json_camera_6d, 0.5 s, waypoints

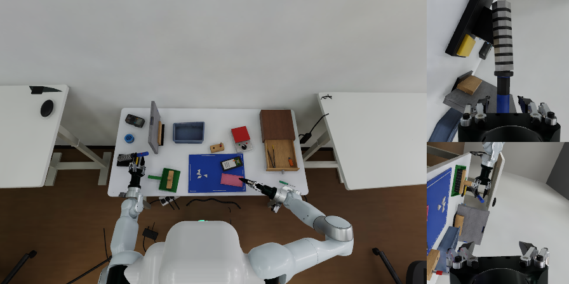R 146 195 1234, -91 -41 4, 2 -15 -99, 82. L -424 78 1335, 1 -91 41, -45 -37 -81, 49. Camera 1375, 2 -40 -91
{"right": {"position": [0.146, 0.195, 1.234], "rotation": [-0.408, 0.901, -0.147, 0.024, -0.150, -0.988], "gripper": 0.082}, "left": {"position": [-0.424, 0.078, 1.335], "rotation": [-0.891, 0.175, 0.420, -0.455, -0.369, -0.811], "gripper": 0.049}}

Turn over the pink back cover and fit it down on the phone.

{"right": {"position": [0.146, 0.196, 1.234], "rotation": [-0.411, 0.898, -0.155, 0.024, -0.159, -0.987], "gripper": 0.083}, "left": {"position": [-0.377, 0.107, 1.317], "rotation": [-0.941, -0.090, 0.327, -0.282, -0.326, -0.902], "gripper": 0.050}}
